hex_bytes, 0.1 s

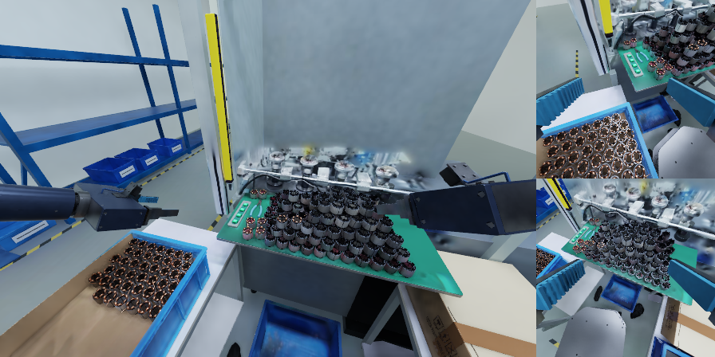R 244 202 247, -12 65 75, 99 0 15, 92. L -287 315 390, 46 57 68, 83 0 -56, 92. Base. Camera 738, 0 51 86, 100 0 0

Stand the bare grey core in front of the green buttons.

80080080080080080001580080080080080080001383E7FB801
